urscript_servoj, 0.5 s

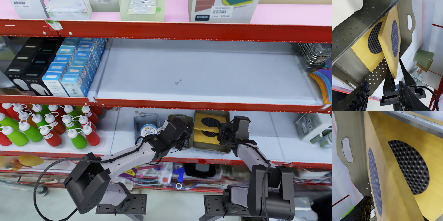R joints -6 74 30 -1 -17 88, 334 -215 87, 69 21 -69, -71 3 -70, 31. L joints -47 77 45 -5 -2 -102, 270 -58 162, 56 -57 -61, 55 -29 78, 31. Camera -134 39 930, 56 1 -83, 1 -100 0
servoj([-0.0971, 1.2938, 0.5231, -0.0229, -0.2948, 1.5285]) # right
rq_move(171) # right
servoj([-0.8263, 1.3504, 0.7827, -0.0804, -0.0336, -1.7808]) # left
rq_move(170) # left

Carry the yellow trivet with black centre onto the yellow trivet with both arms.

servoj([0.0623, 1.4148, 0.6183, -0.2145, 0.0841, 1.7261]) # right
rq_move(130) # right
servoj([-0.9966, 1.1646, 0.8776, -0.6150, -0.4197, -1.6869]) # left
rq_move(169) # left
